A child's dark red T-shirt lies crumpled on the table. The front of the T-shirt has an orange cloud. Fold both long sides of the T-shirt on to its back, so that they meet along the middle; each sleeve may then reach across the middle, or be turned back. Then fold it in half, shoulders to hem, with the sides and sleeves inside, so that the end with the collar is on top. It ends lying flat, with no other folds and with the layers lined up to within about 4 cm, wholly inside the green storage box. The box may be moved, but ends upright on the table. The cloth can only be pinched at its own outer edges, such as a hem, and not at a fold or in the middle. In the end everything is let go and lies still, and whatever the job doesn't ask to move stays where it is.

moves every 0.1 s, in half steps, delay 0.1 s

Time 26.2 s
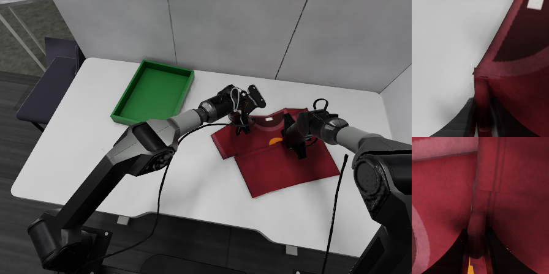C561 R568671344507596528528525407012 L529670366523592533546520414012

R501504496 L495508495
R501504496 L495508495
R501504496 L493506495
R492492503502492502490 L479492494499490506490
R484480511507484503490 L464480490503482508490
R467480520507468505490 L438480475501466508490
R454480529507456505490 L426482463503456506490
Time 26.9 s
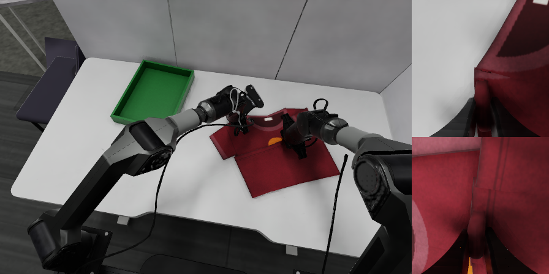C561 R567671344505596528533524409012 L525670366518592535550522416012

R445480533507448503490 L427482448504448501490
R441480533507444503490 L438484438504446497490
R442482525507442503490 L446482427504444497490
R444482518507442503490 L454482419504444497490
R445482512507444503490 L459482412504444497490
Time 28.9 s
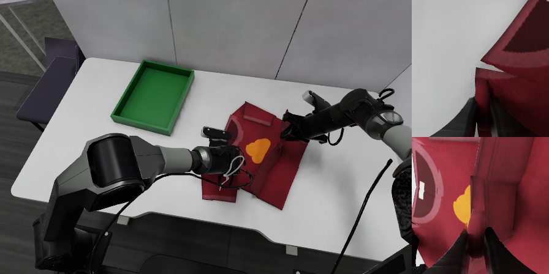C561 R559648337458589520585546474012 L499669325477590536596528493012

R593422487521504504490 L504492501
R597438486523504502490 L504496501
R601462483520504498490 L504498501
R600482479515502495490 L504498501
R594504479511500496490 L502498502
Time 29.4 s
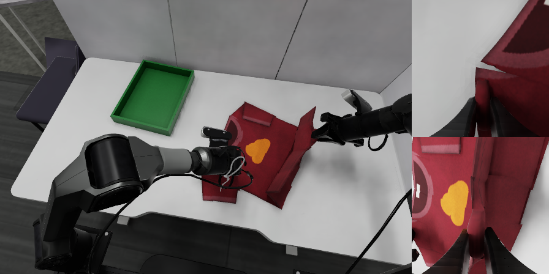C561 R578640332456586526582551474012 L499668324477590537596528493012

R588520480510500500490 L502498502
R580542483509500506490 L502498502
R574552484510500510490
R561550491512500512490
R550544495512500510490
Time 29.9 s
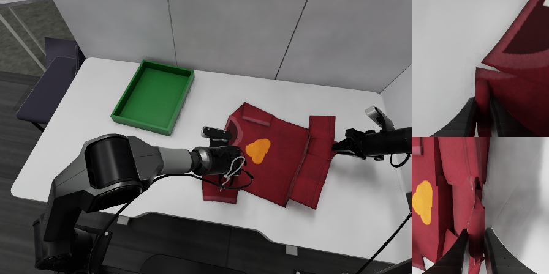C561 R594650327451583528580555475012 L499667324477590537596527493012

R536532499511500506490
R533524500511502504490
R531512500508502497490
R525498503507502495490
R520488509507502493490
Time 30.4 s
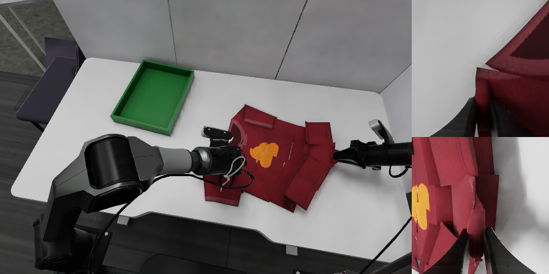C561 R598658325444578530575562478012 L499667324477590537596527493012

R520486510507504493490
R520486510507504493490
R520486510507504493490
R518486509507504493490
R516486509507502495490
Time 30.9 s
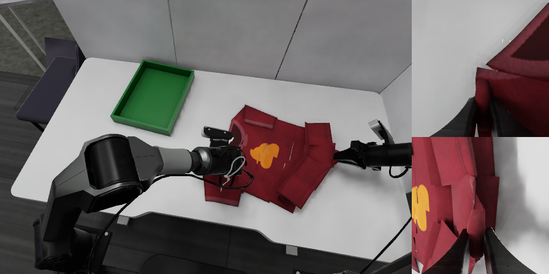C561 R598658325445578530575562477012 L499667324477590537596527493012

R512488508505502495490
R507492507
R505494505
R505498503
hold
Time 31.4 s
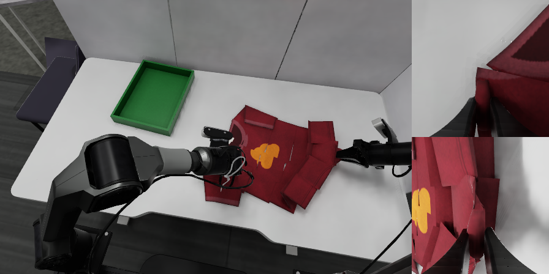C561 R599657326446578532576562479012 L499667324477590537596527493012

hold
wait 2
R498484500499500494490
R496470499498500488490
R492450499494500481490
R485440497491498475490
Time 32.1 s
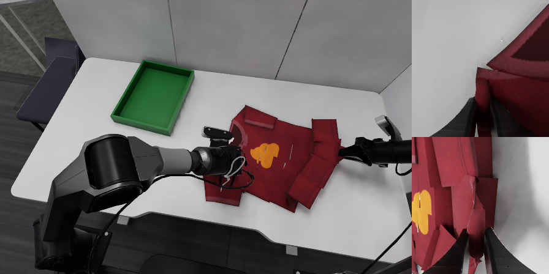C561 R600653326450580533578558478012 L499667324477590537596527493011

R485436495491498475490
R484432493493498475490
R488432492498500476490
R492432489500502476490
R492440489500502480490
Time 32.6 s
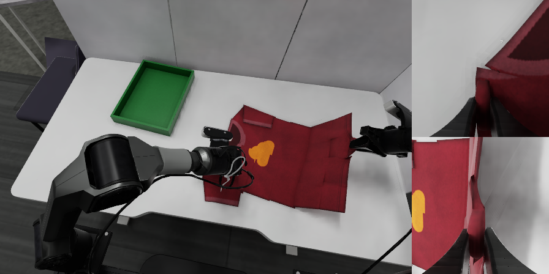C561 R602639326468589533588541475012 L499667324477590537596527493011

R492446489501500484490
R490460492500500488490
R489472494499498492490
R487486494
R485494495
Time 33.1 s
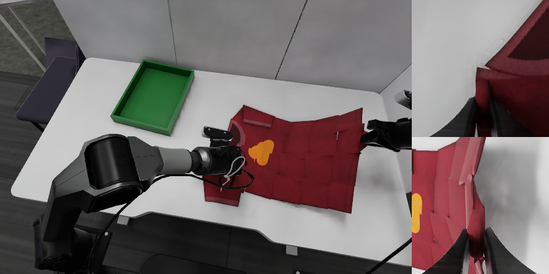C561 R603630325479591536591531473012 L499667324477590537596527493011

R483498495
R483500495
R483500495496496503490
R483500495
R485500497
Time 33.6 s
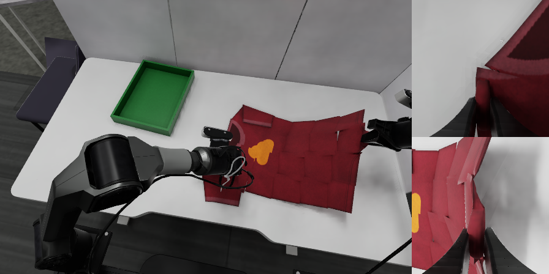C561 R603630325480591536591531473012 L499667324477590537596527493011

R491500496
R495502497
hold
hold
hold
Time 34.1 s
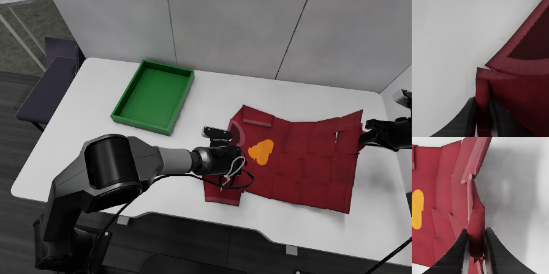C561 R601629325478591534591531474012 L499667324477590537596527493011

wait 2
R504516499499498504490
R508534497500498510490
R511558496499496518490
R515578493499498527490
R517588493499498529490
R515588495499498529490
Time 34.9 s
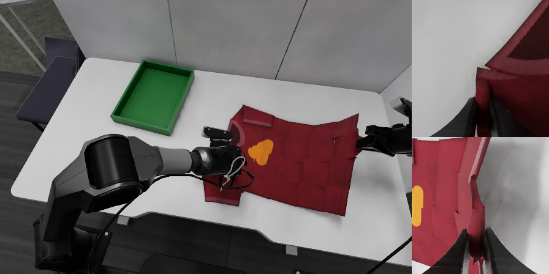C561 R603637324469589533589539476012 L499667324477590537596527493011

R513588495500498524490
R511588496500498524490
R509580496500498520490
R508570497499498518490
R506554497501500514490
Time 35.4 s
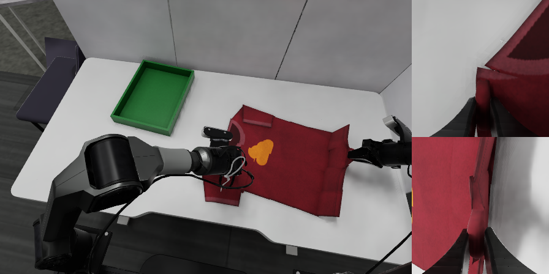C561 R605653323455583532582553478012 L499667324477590537596527493011

R506540499500500510490
R506524501501502506490
R504514501
R504510501
R504508501
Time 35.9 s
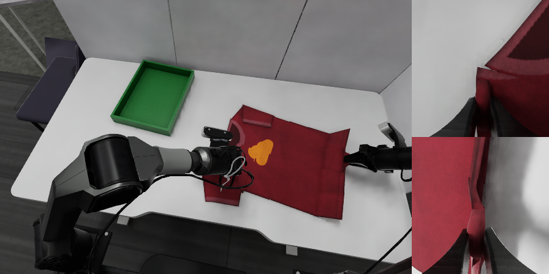C561 R605658323451581531580557478012 L499667324477590537596527493011

R504508501
R504508501
R504508499
R502506500
hold
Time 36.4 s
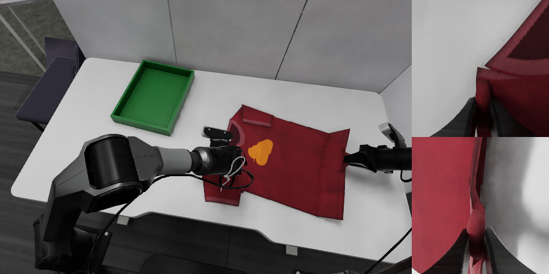C561 R605659323451581532579557478012 L499667324477590537596527493011

hold
hold
hold
hold
R500500500500498500516
R500500500500498500516
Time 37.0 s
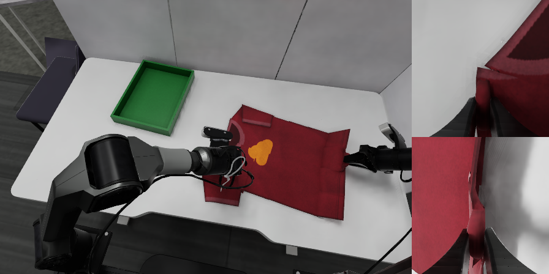C561 R606659323451581532579557478013 L499667324477590537596527493011

R500500500500500500512
hold
hold
hold
R506482491504514497500
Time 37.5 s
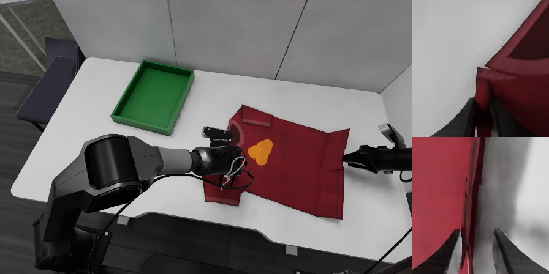C561 R605659323450581532579557478026 L499667324477590537596527493011

R513466481505526495500
R501478451490528481500
R488500425472524469500
R475526401455516453500
R469540390447506443500
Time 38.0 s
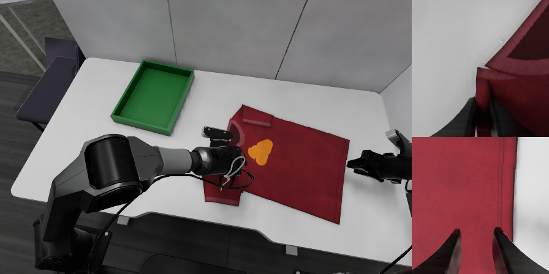C561 R606657314465588532581546463026 L499667324477590537596527493011

R476536393457498431500
R486528401469492422500
R497512427486486427500
R501500453500484435500
R500492480511484451500
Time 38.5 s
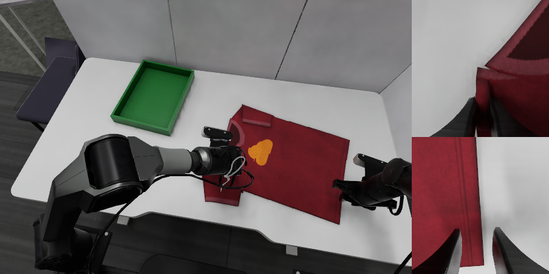C561 R600663294504600506592499460026 L499667324477590537596527493011

R497490492516484465500
R496492503512490479500
R497494505508494490500
R499496506506496497500
R497496505
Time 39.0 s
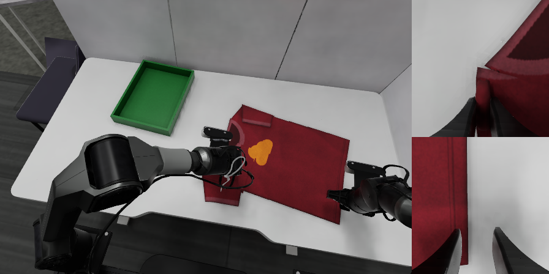C561 R601662291527596512592478467026 L499667324477590537596527493011

R496496503
R496498501
hold
hold
hold
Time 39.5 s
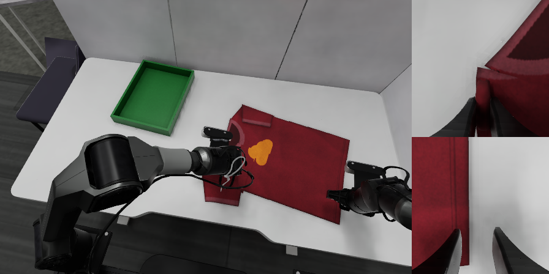C561 R600662291527595514592479467026 L499667324477590537596527493011

hold
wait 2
R496510499502500498500
R491520498504500497500
R489534496508500497500
R487546494508498499500
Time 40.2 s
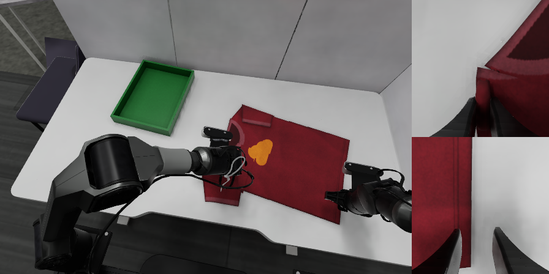C561 R600663291528594517592478468026 L499667324477590537596527493011

R493546495
R500542498
R504532499
R504528497
R505518493
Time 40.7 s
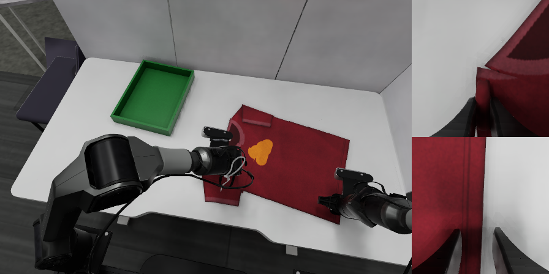C561 R599670291529593521593478470026 L499667324477590537596527493011

R505512493
R504508491
R506508491496506501500
R506508491496504501500
R504508491
R504508491
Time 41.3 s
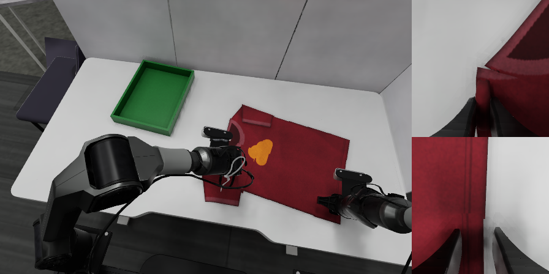C561 R598671291528593522593479470026 L499667324477590537596527493011

R505508493
R505508493
R503506493
R503506493496504501474
R503508493496504501474
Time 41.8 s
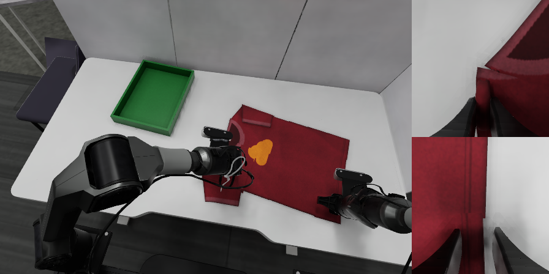C561 R598671292528593523593479470026 L499667324477590537596527493011

R502508491496502499487
R501504494498502498490
R501504494498502498490
R501504492496500499490
R501504494
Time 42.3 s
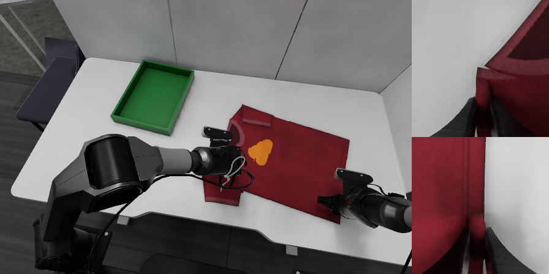C561 R599671292529593522593479468012 L499667324477590537596527493011

R501504494
R501504494
R501504494
R501504494
R501504494
R501504494
R501504494
R503480493498500500490 L498480500500500498490
R504456491 L496462501501502496490
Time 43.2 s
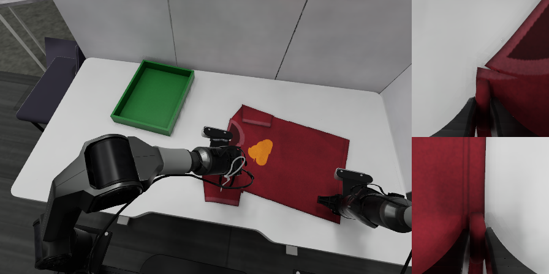C561 R599671292529593522593479469012 L499667324477590537596527493011

R509424492498500502490 L492436499501506492490
R512398500503500504490 L491420498498508490490
R511384506505498505490 L491410494500506488490
R507380505507496505490 L488406492501504484490
R507380505511494502490 L489400486504500479490
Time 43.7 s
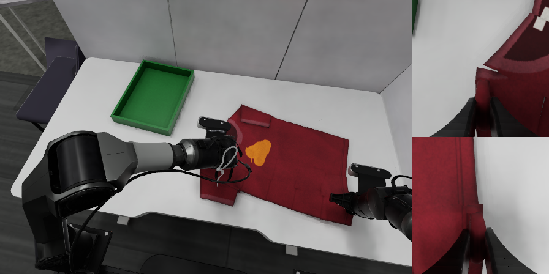C561 R600656289526594520593481469012 L498653324485591538598520491011

R505380505514492497490 L491396483505498475490
R505378507516490497490 L492394481507498472490
R507376507515490495490 L492394481507496470490
R505376507515490495490 L495394474508496468490
R505376507517490493490 L496394470508494466490
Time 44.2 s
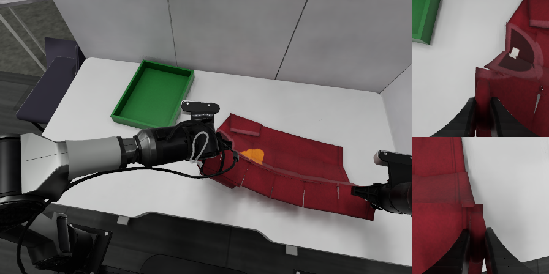C561 R601637289525593526594483472012 L496633322499591542600504493011

R505378507519488490490 L498394466507492462490
R503376508521486490490 L499394462505490460490
R503376508523484490490 L499396460504488458490
R501376506524484487490 L501396459504488457490
R500376500528484485490 L501394459502492455490
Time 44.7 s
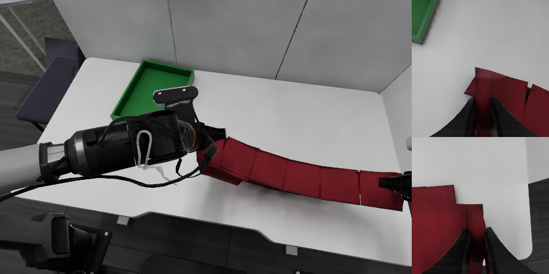C561 R603613291526589538596481479012 L495609316521585548597476501011

R499374494529484480490 L501390461502494455490
R496386489529486478490 L504398465499498460490
R495398485529488478490 L506406468497502462490
R493418485523492481490 L507426474496504470490
R494432487519492484490 L509440480498504476490
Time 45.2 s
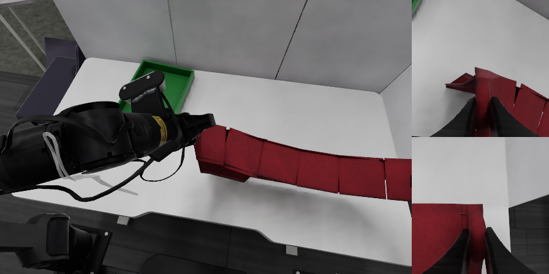C561 R603594289531579553595474484012 L493592309538578549588453506011

R495452493514496489490 L510460486499504484490
R495464497511498492490 L511472492500504490490
R496472499509498494490 L509480494501504492490
R496472501509498494490 L509480494501504494490
R496472501509498494490 L509482496501502494490
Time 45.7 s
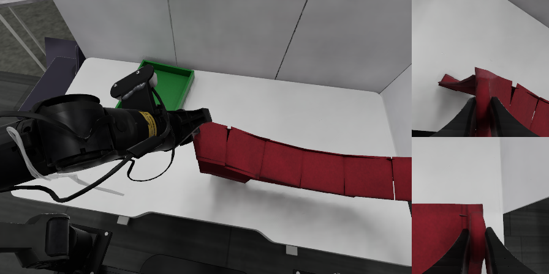C561 R603590288532576556595472485012 L493588307543576548585448506011

R496472501509498492490 L509480496503502493490
R498478500507500495490 L508486497501502496490
R500486500506500497490 L506490499
R500492502 L504494501
R500496502
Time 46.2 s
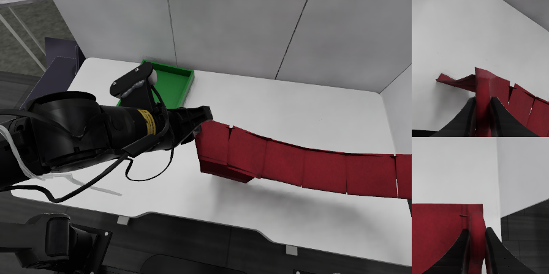C561 R603587288533574559594471484012 L494586307545575548584446506011

hold
hold
hold
hold
hold
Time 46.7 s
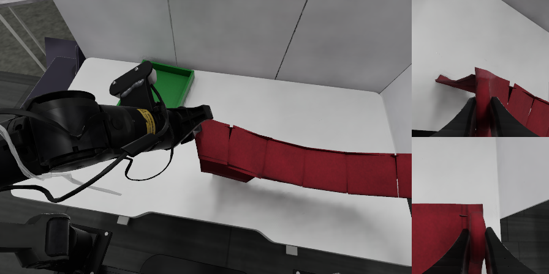C561 R603587288533573559594470484012 L494585307545575548584446506011

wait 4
R501526508491502506490 L502524510495504507490
R503550518484504513490 L503548518490508514490
R507578535475508519490 L507576537488508525490
R513600548468510524490 L511596549487508531490
R516606564464512523490 L512600565492504536490
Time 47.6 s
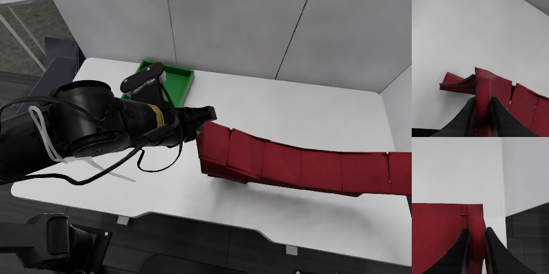C561 R602592292530578555595474484012 L495592310541581543588453505011

R517602572463510519490 L514594577499502537490
R519592580470508514490 L514582585502500532490
R522586585477506508490 L515576591504500530490
R520578586487506505490 L514574595505500526490
R520580586492504501490 L514574595504500524490
